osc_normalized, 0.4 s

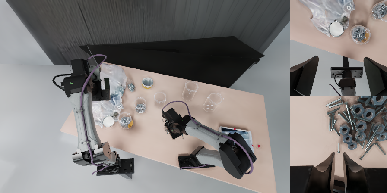R 155 -121 38, 23 11 -97, 42 -91 0, 14. L 271 269 326, 48 -1 -88, -2 -100 0, 87. Camera -125 49 954, 53 -1 -85, -5 -100 -2

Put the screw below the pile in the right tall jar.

[0.018, 0.017, -0.058, 0.000, 0.000, -0.001, 0.68, 0.000, 0.000, 0.000, 0.000, 0.000, 0.000, -1.00]
